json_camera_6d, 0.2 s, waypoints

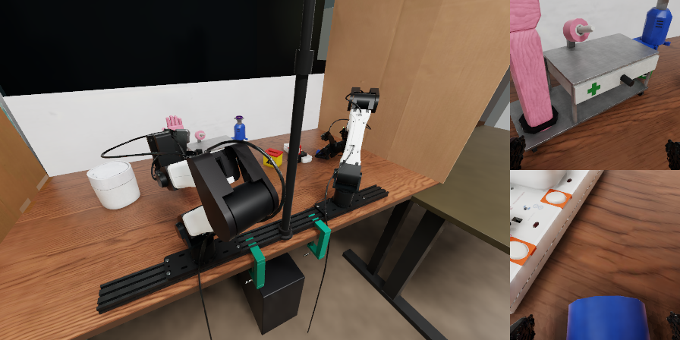R 361 -92 1135, -64 21 74, 64 -39 67, 75. L -227 -53 704, 1 -32 95, 100 0 -1, 76. Camera 528, 0 -86 -51
{"right": {"position": [0.361, -0.092, 1.135], "rotation": [-0.430, -0.896, -0.114, 0.636, -0.390, 0.666], "gripper": 0.075}, "left": {"position": [-0.227, -0.053, 0.704], "rotation": [0.000, -0.948, -0.317, 1.000, 0.004, -0.012], "gripper": 0.076}}

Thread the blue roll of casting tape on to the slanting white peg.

{"right": {"position": [0.364, -0.092, 1.137], "rotation": [-0.441, -0.892, -0.098, 0.645, -0.391, 0.656], "gripper": 0.076}, "left": {"position": [-0.226, -0.053, 0.704], "rotation": [0.000, -0.949, -0.317, 1.000, 0.005, -0.014], "gripper": 0.076}}
